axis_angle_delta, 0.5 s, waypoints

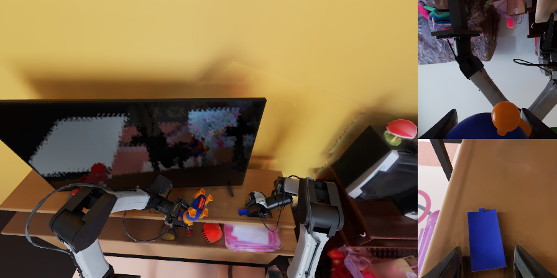R 307 -216 13, -11 79 -60, 99 14 0, 42. L 215 38 101, -31 -92 -22, 94 -34 9, 51. Camera -57 -34 836, 70 3 -71, 6 -100 2

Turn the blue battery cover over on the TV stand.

right position: -0.1 -0.1 -0.2; rotation: -0.93 0.30 0.19 0.5; gripper: 3.7
left gripper: 1.4
